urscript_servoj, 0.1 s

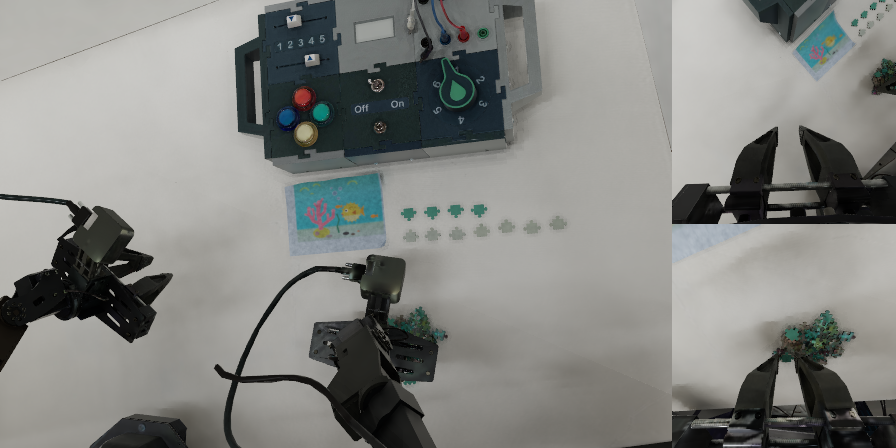R joints 51 25 35 16 30 46, 181 -6 21, -10 13 -99, -14 -98 -12, 20. L joints 4 -11 51 -23 37 57, 282 265 137, 24 -22 -94, -61 -79 3, 30. Camera 292 -200 859, 7 29 -95, 2 -96 -29
servoj([0.8925, 0.4292, 0.6089, 0.2830, 0.5240, 0.7945]) # right
rq_move(180) # right
servoj([0.0666, -0.1910, 0.8955, -0.4041, 0.6542, 1.0018]) # left
rq_move(144) # left

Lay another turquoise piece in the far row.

servoj([0.8950, 0.4192, 0.6101, 0.2785, 0.5270, 0.8031]) # right
rq_move(201) # right
rq_move(143) # left
